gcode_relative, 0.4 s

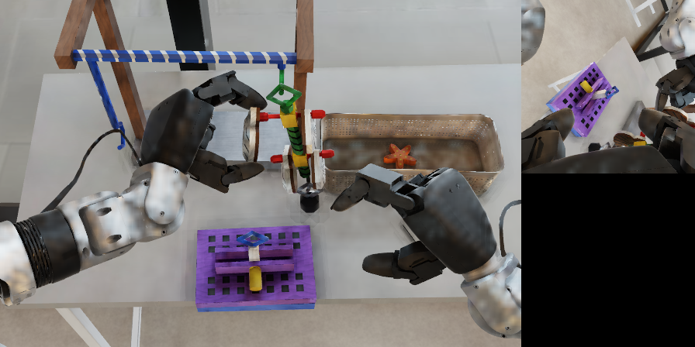R 272 -66 183, 0 83 -56, 49 49 72, 61, tips -25 62 126, -23 132 118, -53 60 57. L 381 40 195, 32 -78 -54, 86 1 51, 56, tips 5 50 129, 6 115 134, 42 40 58. Camera -3 -1 702, 55 5 -83, 6 -100 -2

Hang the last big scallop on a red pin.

T1 G91 G1 X0.0 Y0.0 Z0.0 A0.0 B0.0 C0.0 S66.7
T2 G91 G1 X-0.6 Y-8.9 Z-2.3 A0.0 B0.0 C0.0 S13.1
